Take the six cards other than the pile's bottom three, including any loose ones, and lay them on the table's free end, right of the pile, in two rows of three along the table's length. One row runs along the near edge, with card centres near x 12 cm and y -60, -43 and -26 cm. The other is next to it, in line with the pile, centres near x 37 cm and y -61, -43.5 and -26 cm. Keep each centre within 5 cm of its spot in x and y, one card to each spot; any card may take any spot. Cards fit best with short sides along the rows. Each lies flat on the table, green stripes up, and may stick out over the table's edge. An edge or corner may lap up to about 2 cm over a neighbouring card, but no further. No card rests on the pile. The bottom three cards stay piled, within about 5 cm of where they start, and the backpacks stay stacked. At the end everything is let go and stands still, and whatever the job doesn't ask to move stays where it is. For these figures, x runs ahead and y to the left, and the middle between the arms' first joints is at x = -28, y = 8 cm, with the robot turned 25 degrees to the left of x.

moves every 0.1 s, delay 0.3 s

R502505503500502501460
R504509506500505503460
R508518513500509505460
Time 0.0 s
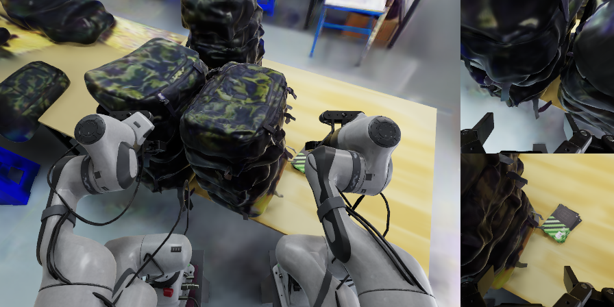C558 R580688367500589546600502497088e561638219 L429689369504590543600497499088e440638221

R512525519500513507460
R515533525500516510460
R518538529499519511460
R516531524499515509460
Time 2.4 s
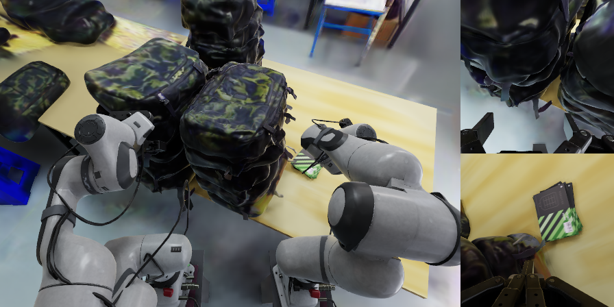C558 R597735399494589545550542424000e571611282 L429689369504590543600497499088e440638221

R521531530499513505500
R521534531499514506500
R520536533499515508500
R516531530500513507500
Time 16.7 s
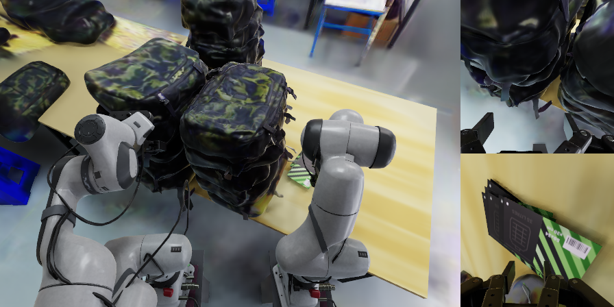C558 R606792399494577564467559426040e574635337 L429689369504590543600497499088e440638221

R500507463516486482500
R504510471514488484500
R507513479513490485500
R508518492509494489500
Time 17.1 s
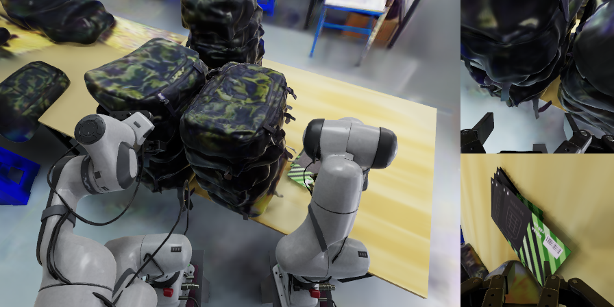C558 R603794386492567574488573433040e575637339 L429689369504590543600497499088e440638221

R508521501506496492500
R509517506503498494500
R509516511503500495500
R510514513503501495500
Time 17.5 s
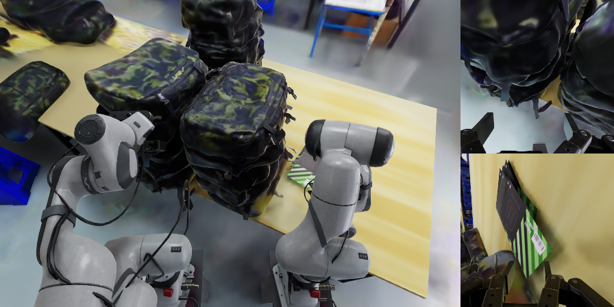C558 R602799379490559580501581441040e579645345 L429689369504590543600497499088e440638221

R510512512503501495500
R510511511503501496500
R511510509503501496500e509513505
R511509508503501496500e510512504
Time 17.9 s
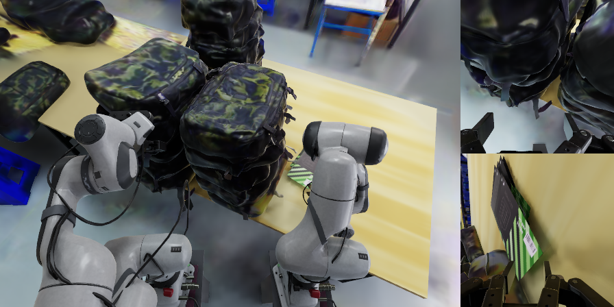C558 R601803380490559580503581441040e580650348 L429689369504590543600497499088e440638221

R512509508503501496500
R513509507502502495500
R512507506502501495500
R510505506502501496500
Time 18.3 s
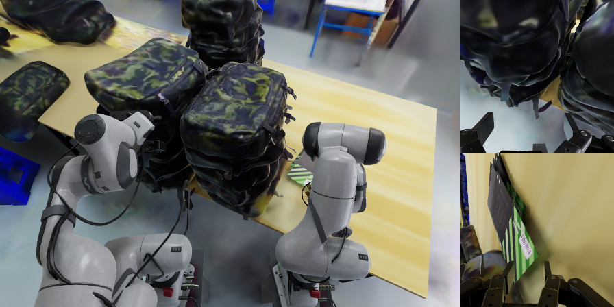C558 R601806381489559580503581441040e580652349 L429689369504590543600497499088e440638221

R510502505502501496500
R510501505503501496500
R511500505503502496500
R511500505503502496500
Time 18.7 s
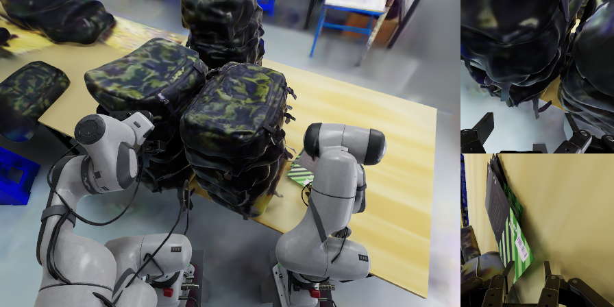C558 R601808382489559580503581441040e582654350 L429689369504590543600497499088e440638221

R509500504502501496500
R506500502
R503500501
hold
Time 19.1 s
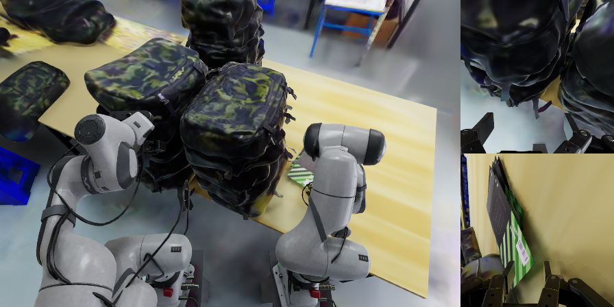C558 R602808383491558581504581442040e582655350 L429689369504590543600497499088e440638221

hold
hold
hold
R500500502
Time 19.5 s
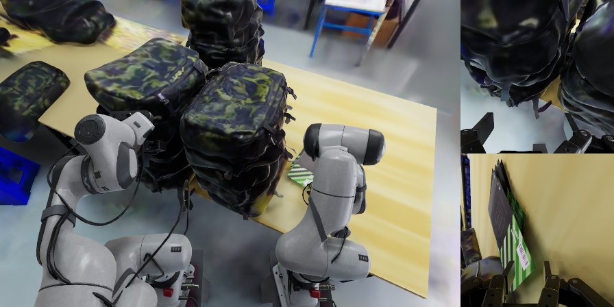C558 R604809383492557581506582443040e582655351 L429689369504590543600497499088e440638221

R499500504
R499501505
R498502506
R497502507
R497503507e504499498
R497503507e504498498
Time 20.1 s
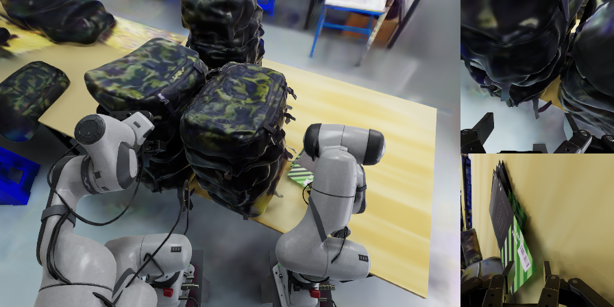C558 R604808384493557582506582443040e582656351 L429689369504590543600497499088e440638221

R499503506
R500503503
R501503501
R500503500
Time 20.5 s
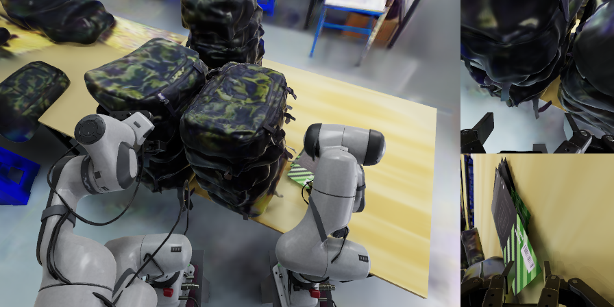C558 R603808386492556583506583445040e582656351 L429689369504590543600497499088e440638221

R500503499
R500503499
R500503499
R500502500
hold
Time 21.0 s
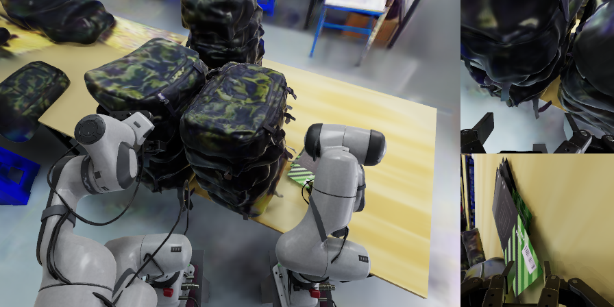C558 R603808387492556583505583445040e583656350 L429689369504590543600497499088e440638221

hold
R500498500
R500497500
R500497500
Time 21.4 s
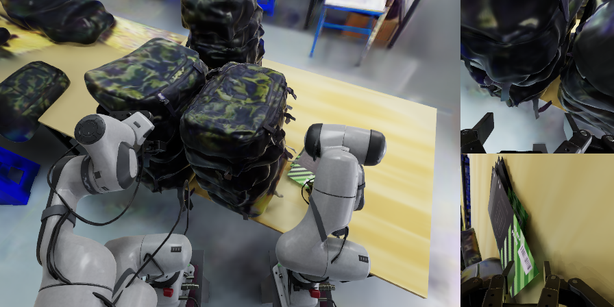C558 R603810387492557581506582443040e583656350 L429689369504590543600497499088e440638221

R499497500
R499498500
R499497498500500501460
R499497496500500501460
R503496494500498501463
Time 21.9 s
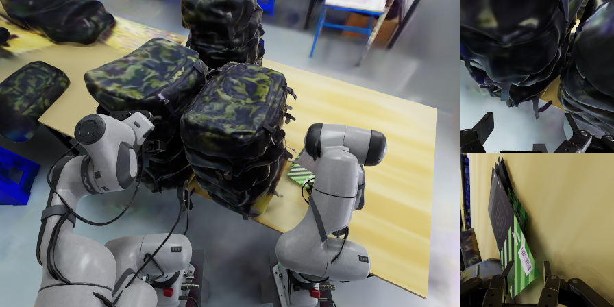C558 R603809387492558581506582443040e583655350 L429689369504590543600497499088e440638221

R506494492500496501472
R514491492500492501481
R522487492500488500490
R527480495500486501490
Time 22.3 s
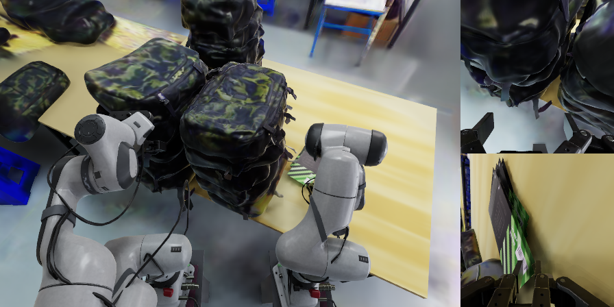C558 R604809387492558581506582443015e583655350 L429689369504590543600497499088e440638221

R528475499500485501491
R521465504500488502491
R514458508500490502492
R503448513499493503493e488457471
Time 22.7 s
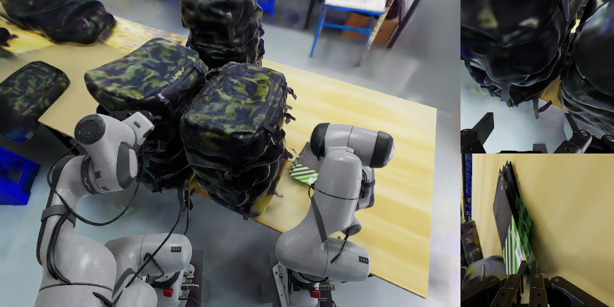C558 R610805386485558580513582444009e586652347 L429689369504590543600497499088e440638221

R495440517498496503494e480448463
R490433514498497503495
R487427508498498503500
R487446500498499503500
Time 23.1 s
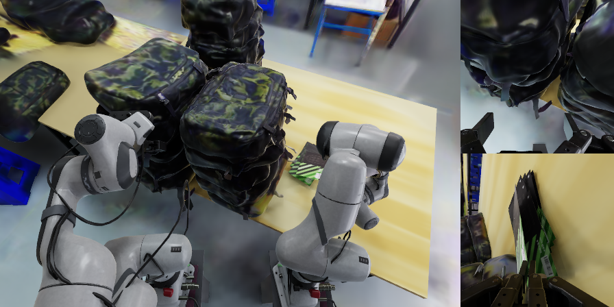C558 R617791390478557579518582446005e586642340 L429689369504590543600497499088e440638221

R488467494499499503500
R488486492499499503500
R489498492498498503500
R490503493498498503498
